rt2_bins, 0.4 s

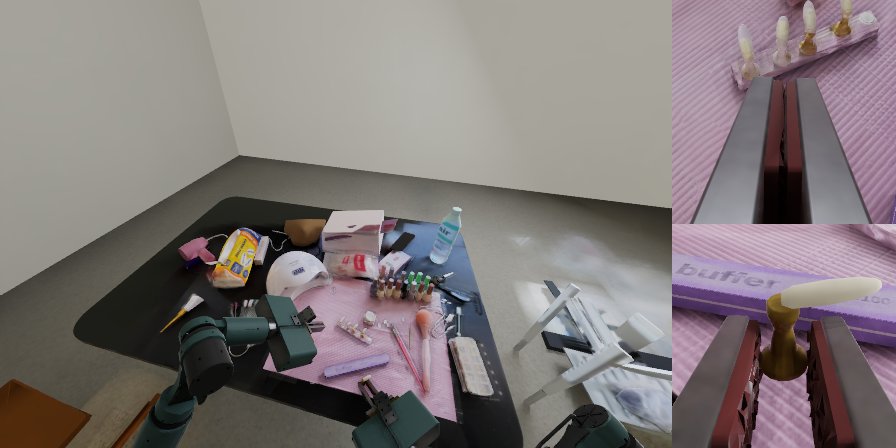R 348 -72 27, 84 43 -33, 46 -89 -1, 10. L 448 39 111, 39 -63 -67, -86 -51 -2, 0. Base. Camera 156 0 654, 79 -1 -61, -1 -100 0

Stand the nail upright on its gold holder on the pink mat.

0 130 127 121 128 127 128 255 128 128 128 128 128 128 255 128 128 128
